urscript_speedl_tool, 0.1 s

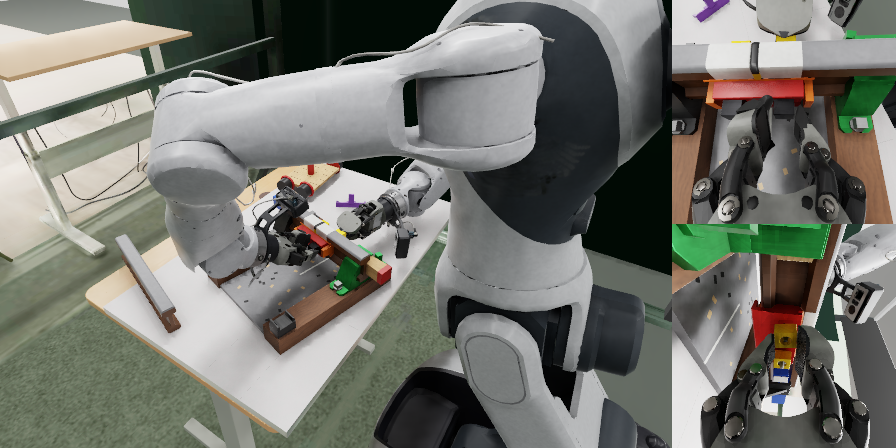R 20 606 780, -75 3 -66, 4 -100 -8, 21. L -56 604 715, 64 52 57, 66 2 -75, 20. Camera 698, 0 60 80, 100 0 0

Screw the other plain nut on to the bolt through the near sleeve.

speedl(in_tool([-0.001, 0.000, 0.004, 0.00, 0.00, 0.00]), a=5) # right
rq_move(255) # right
speedl(in_tool([0.000, 0.000, 0.000, 0.00, 0.00, 0.00]), a=5) # left
rq_move(255) # left
